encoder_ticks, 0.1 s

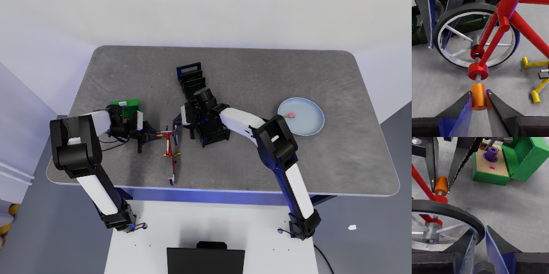R joints 41 135 100 -7 -39 -49, 384 162 68, 3 85 -53, 96 13 26, 8. L joints 13 108 59 -41 55 98, 330 227 51, 16 -80 -57, -99 -13 -10, 14. Camera -87 15 852, 46 2 -89, 3 -100 -1
2516,3581,3187,1966,1600,1488,8,2193,3275,2720,1587,2679,3163,14

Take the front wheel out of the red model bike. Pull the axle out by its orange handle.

2516,3581,3187,1966,1600,1488,0,2173,3263,2704,1623,2678,3123,0
